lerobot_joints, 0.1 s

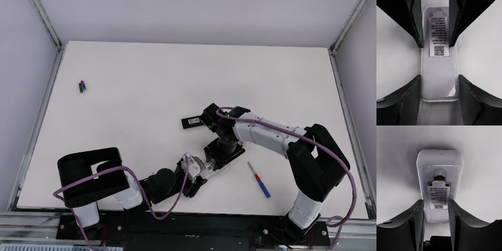R joints 43 101 66 -53 0 96, 209 -67 33, 3 2 -100, -80 -60 -4, 34. L joints -68 102 17 67 -11 -4, 173 -23 19, 54 -78 -32, -82 -57 -1, 46. Camera -163 6 945, 49 1 -87, 2 -100 0
{"right_j1.pos": 42.9, "right_j2.pos": 101.2, "right_j3.pos": 65.6, "right_j4.pos": -52.6, "right_j5.pos": 0.3, "right_j6.pos": 95.7, "right_grip.pos": 36, "left_j1.pos": -67.9, "left_j2.pos": 102.1, "left_j3.pos": 16.6, "left_j4.pos": 66.8, "left_j5.pos": -11.5, "left_j6.pos": -4.0, "left_grip.pos": 50}

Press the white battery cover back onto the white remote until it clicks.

{"right_j1.pos": 40.5, "right_j2.pos": 101.7, "right_j3.pos": 74.5, "right_j4.pos": -63.4, "right_j5.pos": 0.1, "right_j6.pos": 93.5, "right_grip.pos": 43, "left_j1.pos": -67.7, "left_j2.pos": 102.1, "left_j3.pos": 16.4, "left_j4.pos": 66.8, "left_j5.pos": -11.6, "left_j6.pos": -3.9, "left_grip.pos": 33}
